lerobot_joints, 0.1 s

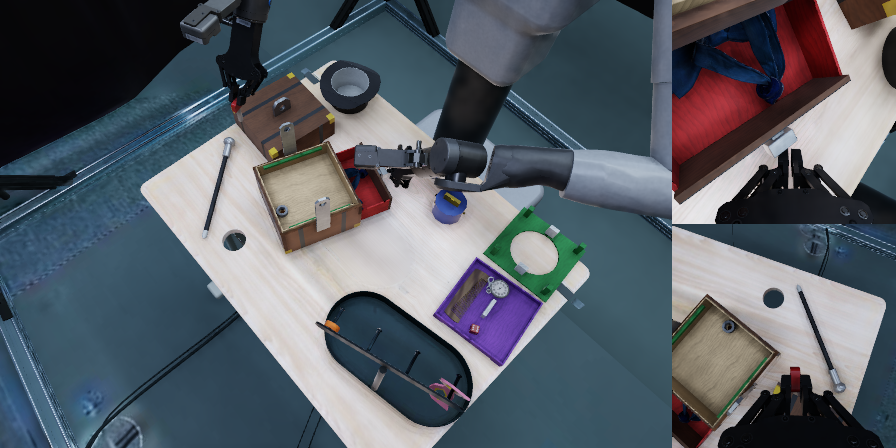R joints 90 62 -95 -111 121 45 -41, 483 -204 250, 50 19 -85, 35 -94 0, 9. L joints -30 40 66 -104 -80 56 9, 266 2 36, -8 -56 -83, -66 -59 46, 3. Camera 731 332 879, -30 -33 -90, -74 67 0
{"right_j1.pos": 90.4, "right_j2.pos": 62.0, "right_j3.pos": -94.8, "right_j4.pos": -110.9, "right_j5.pos": 121.4, "right_j6.pos": 45.0, "right_j7.pos": -41.1, "right_grip.pos": 12, "left_j1.pos": -29.7, "left_j2.pos": 40.3, "left_j3.pos": 65.7, "left_j4.pos": -104.4, "left_j5.pos": -79.9, "left_j6.pos": 56.4, "left_j7.pos": 8.5, "left_grip.pos": 5}

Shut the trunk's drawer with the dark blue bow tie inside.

{"right_j1.pos": 90.4, "right_j2.pos": 62.0, "right_j3.pos": -94.8, "right_j4.pos": -110.9, "right_j5.pos": 121.4, "right_j6.pos": 45.0, "right_j7.pos": -41.1, "right_grip.pos": 0, "left_j1.pos": -33.6, "left_j2.pos": 34.9, "left_j3.pos": 67.8, "left_j4.pos": -103.5, "left_j5.pos": -81.3, "left_j6.pos": 58.0, "left_j7.pos": 19.7, "left_grip.pos": 4}
